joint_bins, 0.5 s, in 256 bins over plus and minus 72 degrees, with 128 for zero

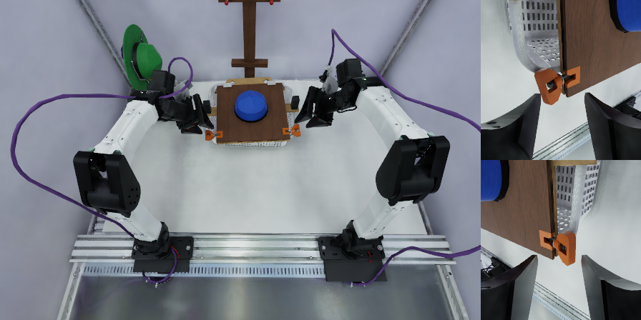R joints 5 102 89 -49 -31 18, 388 -172 172, 36 54 -76, 2 -82 -57, 50. L joints -8 97 82 -45 28 -21, 371 169 169, 38 -52 -77, -1 -83 56, 50. Camera -117 18 842, 47 4 -88, 0 -100 -4

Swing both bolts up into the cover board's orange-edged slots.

131 128 122 133 130 131 147 125 129 123 133 127 126 147
